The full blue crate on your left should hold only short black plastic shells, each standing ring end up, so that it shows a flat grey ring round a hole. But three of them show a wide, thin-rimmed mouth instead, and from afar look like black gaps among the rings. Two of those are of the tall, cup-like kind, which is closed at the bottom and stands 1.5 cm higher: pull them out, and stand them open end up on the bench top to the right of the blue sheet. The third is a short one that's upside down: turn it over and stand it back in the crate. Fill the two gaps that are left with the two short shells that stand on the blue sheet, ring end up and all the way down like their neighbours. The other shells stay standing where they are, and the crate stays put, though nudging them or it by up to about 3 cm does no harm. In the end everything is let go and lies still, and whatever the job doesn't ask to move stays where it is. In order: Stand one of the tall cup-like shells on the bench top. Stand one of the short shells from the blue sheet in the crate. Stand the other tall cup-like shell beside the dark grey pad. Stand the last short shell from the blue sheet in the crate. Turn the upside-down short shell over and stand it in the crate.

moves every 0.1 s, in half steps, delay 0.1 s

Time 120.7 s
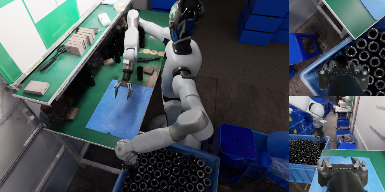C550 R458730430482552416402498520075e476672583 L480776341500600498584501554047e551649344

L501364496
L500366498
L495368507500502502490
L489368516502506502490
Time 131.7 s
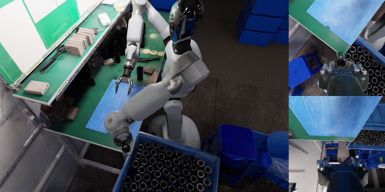C550 R459726435475548416596506474077e488630569 L476737354499600508592498540046e541612375

R502500500 L528548416482472499490
R502500500 L523574433486480497490
L518604469492490497490
L510614490
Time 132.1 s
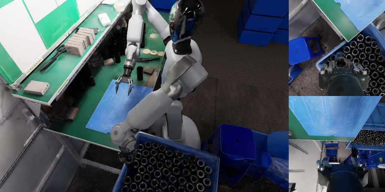C550 R459726435475548416597506475077e488630569 L479753340499600497584503554046e537616370

L508590503e478544455
L504560503e488534465
L496526501
L500508500
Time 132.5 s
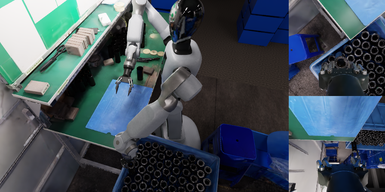C550 R459726435475548416597506475077e488630569 L480764341499600498584502554046e534621365

L498500500
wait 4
L500512502
L500526502
L503536505
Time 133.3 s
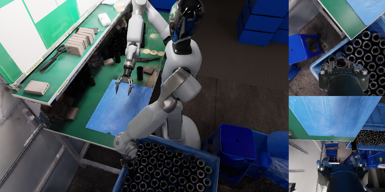C550 R459726435475548416597506475077e488630569 L480767341499600497584503554046e533623364

L504534503
L502536502
L500538502
L500554500
